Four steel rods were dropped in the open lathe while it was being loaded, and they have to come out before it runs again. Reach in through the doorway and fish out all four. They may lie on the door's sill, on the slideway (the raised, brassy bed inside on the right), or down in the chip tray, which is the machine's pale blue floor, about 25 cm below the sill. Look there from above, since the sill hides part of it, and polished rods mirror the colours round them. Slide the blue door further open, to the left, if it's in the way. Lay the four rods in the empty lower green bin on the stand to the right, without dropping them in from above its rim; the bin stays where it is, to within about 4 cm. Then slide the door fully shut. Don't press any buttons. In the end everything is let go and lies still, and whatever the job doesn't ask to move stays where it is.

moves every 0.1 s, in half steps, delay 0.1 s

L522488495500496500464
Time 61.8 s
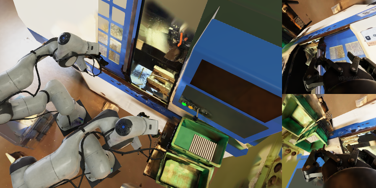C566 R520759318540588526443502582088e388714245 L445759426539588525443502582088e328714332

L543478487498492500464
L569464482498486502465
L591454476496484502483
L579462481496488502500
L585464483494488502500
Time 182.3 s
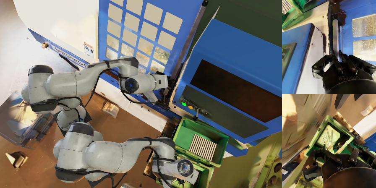C566 R552800261505600501476500597087e440688273 L548746382565563542441507580024e392693341

L505498490498502502528
L506498494498502502518
L504496502498500502506
L504496508
L504496508
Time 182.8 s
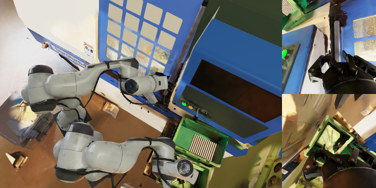C566 R552800261505600501476500597087e440688273 L549746380565563541442508581052e392692342

L504496508
L504496508
L504496508
L502496508
L502498506
L481480491
L463464478
L454456473
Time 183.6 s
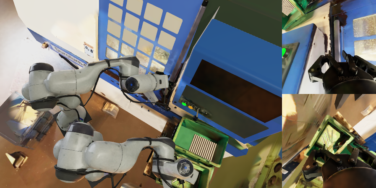C566 R552800261505600501476500597087e440688273 L548744380565564540442508581052e391692344

L450456471500498500537
L449458477502496498537
L447460483504496498535
L447464487506494498522
L447468491506494498509
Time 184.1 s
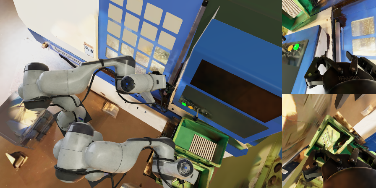C566 R552800261505600501476500597087e440688273 L544738375565566538443509582088e386691343

L452472495506494498500
L456476497504496498500
L458478497504496498500
L458480497
L458480497
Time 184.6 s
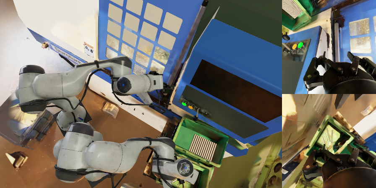C566 R552800261505600501476500597087e440688273 L541735373565565539443509582088e382692340

L462482498504496498500
L466486500504496498500
L468488502
L470490502
L470490502
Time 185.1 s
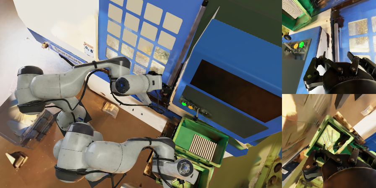C566 R552800261505600501476500597087e440688273 L540734372565565539443508582088e380692339

L470490502
L470490502
L470490502
L470490502
L474488502504496498500
L480486499504496496500
L488486497
L494486494
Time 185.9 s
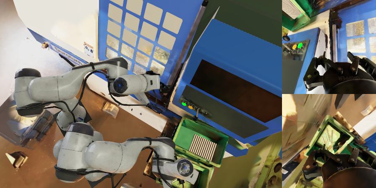C566 R552800261505600501476500597087e440688273 L537734373564565540441508581088e378693337

L498488496
L500488496
L500488496
L500488496
L502488494
L502488494
L502488494
L502488494
L502488494
L502488494
L502490496
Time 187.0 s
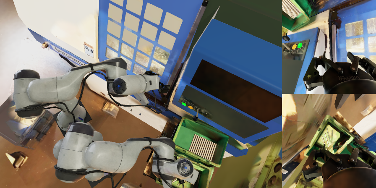C566 R552800261505600501476500597087e440688273 L536733373564565541441508580088e377693336

L502494496
L502496498
hold
hold
L504502500
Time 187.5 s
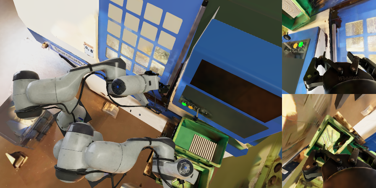C566 R552800261505600501476500597087e440688273 L536732373565564541441508580088e377694335

L504502500
L504502500
L504502500
L504502500
L504502500
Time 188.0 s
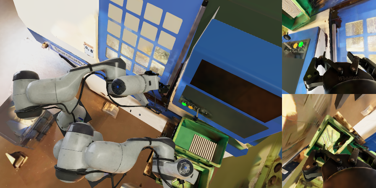C566 R552800261505600501476500597087e440688273 L536732373565564541441508580088e377694335

L504502500
L504502500
L504502500
L504504500
L504504500
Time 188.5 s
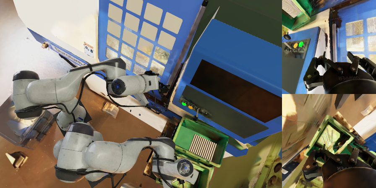C566 R552800261505600501476500597087e440688273 L536732373565564541441508580088e377694335

L502504500
done
